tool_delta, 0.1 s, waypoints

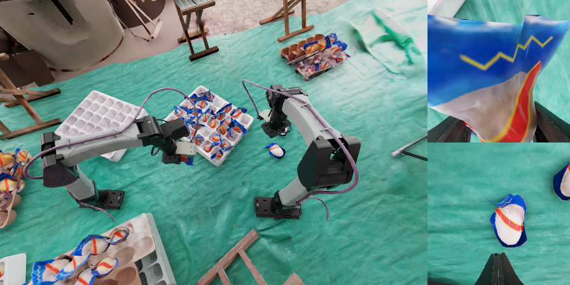R 253 653 306, 14 99 -8, 87 -8 49, 0. L -171 663 206, 14 99 -9, 7 -10 -99, 46. Camera 788, -2 92 38, 100 2 0

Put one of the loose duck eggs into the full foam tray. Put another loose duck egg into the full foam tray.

R501501501500500500540 L504494501500501500496
